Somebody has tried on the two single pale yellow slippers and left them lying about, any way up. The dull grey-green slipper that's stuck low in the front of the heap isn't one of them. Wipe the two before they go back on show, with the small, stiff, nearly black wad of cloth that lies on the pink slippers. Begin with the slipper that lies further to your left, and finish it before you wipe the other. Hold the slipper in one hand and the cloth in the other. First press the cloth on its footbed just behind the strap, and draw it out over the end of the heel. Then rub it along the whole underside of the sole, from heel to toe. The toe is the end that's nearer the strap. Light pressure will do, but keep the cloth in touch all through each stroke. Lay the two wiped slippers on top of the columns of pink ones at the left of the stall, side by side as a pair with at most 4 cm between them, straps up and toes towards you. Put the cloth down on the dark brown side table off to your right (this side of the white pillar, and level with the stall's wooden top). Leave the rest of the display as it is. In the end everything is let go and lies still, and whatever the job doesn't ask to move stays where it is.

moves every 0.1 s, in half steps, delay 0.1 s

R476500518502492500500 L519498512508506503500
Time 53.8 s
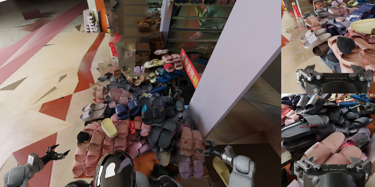C545 R625750353456559568583499556102e612720228 L369747344527558577593504464102e377716202

R451500537506484499500 L536494525515512509500
R436498546506480499500 L547494530517516510500e496488500
R460500528504488500500e515476515 L530494517511510505500e494474499
R458498528504488500500e518470516 L532500517509510505500
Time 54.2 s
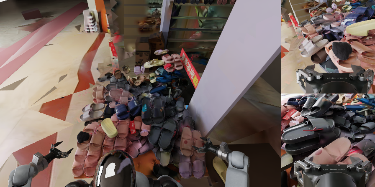C545 R616750360449556565577496564102e615719232 L376746349531552580589513457102e376717202

R451504533502484500500 L539496526515512509500
R436500542504478500500 L551492531519516510500
R438500542506478499500 L551490529519516510500
R438496542506478499500 L553490531519518510500
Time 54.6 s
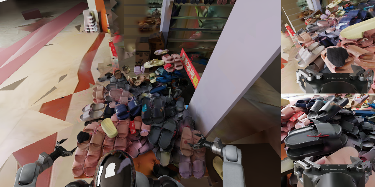C545 R606750366442555561570495571102e618715237 L383745353534546582584523452102e375717203

R441496540504480500500 L551492529517516510500
R441496538504480500500 L551492529517516510500
R439496538506478499500 L557490531519518512500
R447496533504480500500 L551490527519516510500
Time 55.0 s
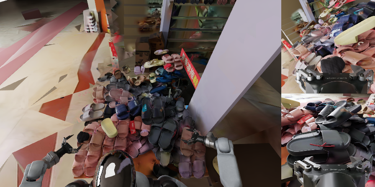C545 R594749374434553553559492581102e623711247 L393743359541538583576537446102e372719207

R445496531504478500500e519464556 L553490525519516510500
R439494532504476500500 L557490529521516512500
R452500525502480498500 L550490523517514508500
R452500521502480496500 L554490523517516508500
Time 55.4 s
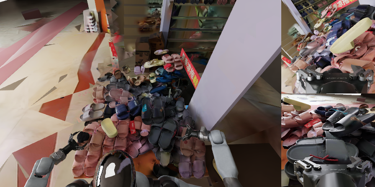C545 R583748380426551544545489589102e626705259 L403741365547530583566550444102e368721212

R444498519502474496500 L561488528521518514500
R453496514502480498500 L548492520517514510500
R459498508504482498500 L550490515517514510500
R450498501506478497500 L560490520521516514500
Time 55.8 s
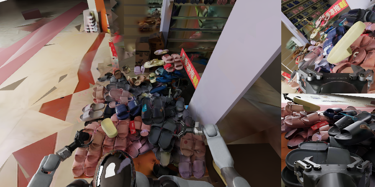C545 R573747384421552533530485594102e628700269 L414740370554523581554564446102e363722218

R458496500504484498500 L547490514517514508500
R459494490506486495500 L549492509517514508500
R450492479510484495500 L556492517524516516500
R439484466514484495500 L567490512526520518500
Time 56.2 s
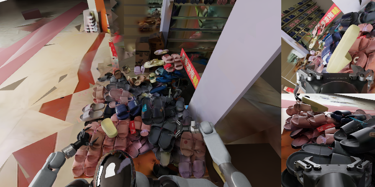C545 R563746382419553526518480596102e628699272 L425738373561517577541577451102e359721225

R442480455518488494500 L565492506526518518500
R465486469512494497500 L536496503515510511500
R470486463510496499500 L528500493515510509500
R470484457514498499500 L525500490519510512500
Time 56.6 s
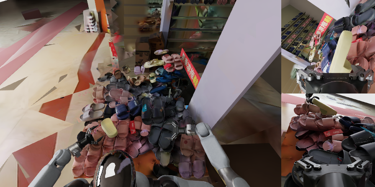C545 R556744375419553526512472595102e627702267 L434737373566513574530586458102e355721231

R467482453514496499500 L523504490515510513500
R472486460512496499500 L513502487513508511500
R479488470510498499500 L504504482511506509500
R484490475508500499500 L496506482507502507500
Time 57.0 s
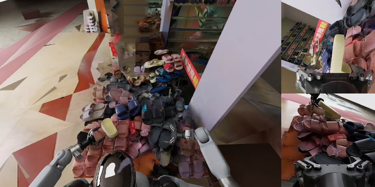C545 R550741367420552529510464593102e626706258 L437738371570511570519592466102e355721231

R486492481 L497504486505502506500
R490494483504500500500 L499502488505502506500
R493494487 L499504490
R493494491504500500500 L499504492502500504500
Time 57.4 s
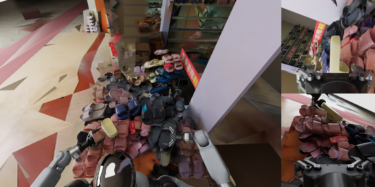C545 R548740363420551531510461592102e625709253 L437739368570512570515594470102e357723227

R493496493 L499504492504502504500
R495496492504500500500 L499502492
R495496492 L497502494502500502500
R495494492504500500500 L497504494
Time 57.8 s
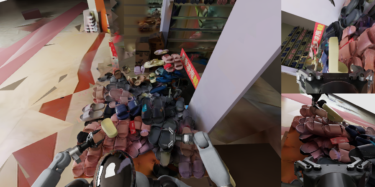C545 R547740362420551531510460591102e624710251 L437739367571512569512595471102e358723226

R498496496 L500500496
hold
hold
hold
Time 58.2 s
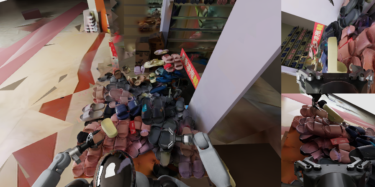C545 R547740361420551532510459591102e624711250 L437740366571512570512595472102e358723227

hold
L522504518504498498500
L544508538506496495500
L548508536
L537506529
L524504524
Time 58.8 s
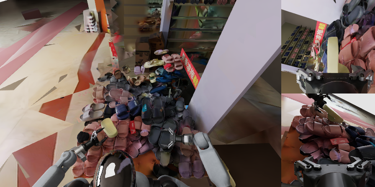C545 R547739361420551532510458590102e624711250 L444741373570508571515596474102e354723235

L518504518
L511502515
L509502511
L505502508498500500460
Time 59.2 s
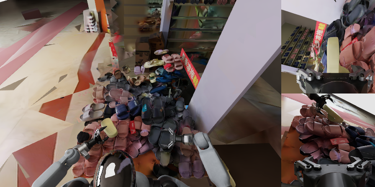C545 R547739361420551532510458590102e624711250 L447741376570509571514596474102e351722242

L500502504498500500460
L498502502500500502460
L498502502500500502460
L498500502500500502460
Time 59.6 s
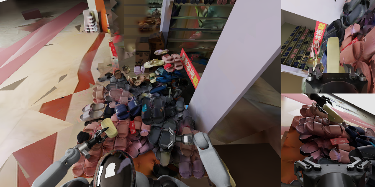C545 R547739361420551532510458590102e624711250 L448741376570509571514595474056e351721243

L498500502500500500460
L498500502500500500472
L500500502500500500478
L500500502500500500479
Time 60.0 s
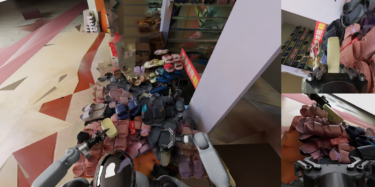C545 R547739361420551532510458590102e624711250 L447741376570509571514595474028e350721243

L500500500500500500479
hold
L498488500
L498476500
L498452496
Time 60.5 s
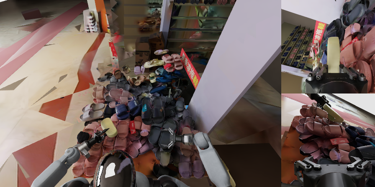C545 R547739361420551532510458590102e624711250 L447740376570510571514595473027e350721243

L497436494
L498454496
L502482498
hold
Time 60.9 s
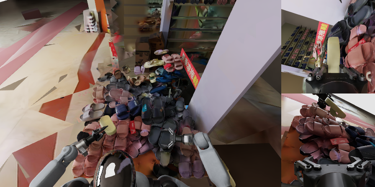C545 R547739361420551532510458590102e624711250 L446732376570509571514596474027e351721242

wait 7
R470496503506496503500 L508492521491496487490
R440492506513490505500 L518486544482492476490
R450498499506490501500 L515490533489494485490
R450498501508492501500 L511486529485496487490
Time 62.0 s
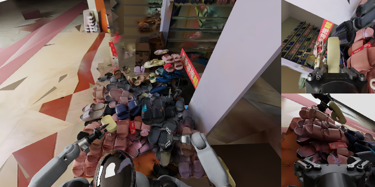C545 R539738362418547531507453588102e624710252 L449730381568508573525591467027e348717250

R438496506512492503500 L514474539474496480490
R449498497506492501500 L511476529485500489490
R450498499506492501500 L505478528483500492490
R438494506513492505500 L503472534470498485490
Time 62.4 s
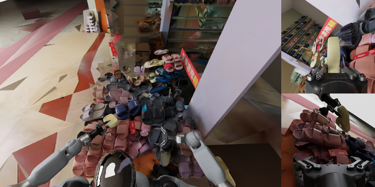C545 R530737364416543532505447585102e626707256 L451726387568512572537580452027e345709259

R451500497508492503500 L502472526483500494490
R451502495506492501500 L498472522482500496490
R438498502510490503500 L498470524469498489490
R451500495506490501500 L496466522483498494490
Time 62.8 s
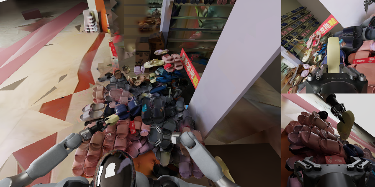C545 R518735365413538531502440580102e627704262 L452721391569521569543566438027e343700267

R453502494506492501500 L494474519482500496490
R438496502513492505500 L494474517467500493490
R421498495513488505500 L490460519467498493490
R423500493512488503500 L485464515465496493490
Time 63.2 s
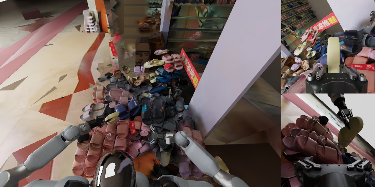C545 R509733365411534530500434575102e628700270 L452717393570529565545551427027e343693272

R425498493513488505500 L483472508465496493490
R425498493513488505500 L482472506465496493490
R427500493513488505500 L480480502463496491490
R427498491515488505500 L478480500465496491490
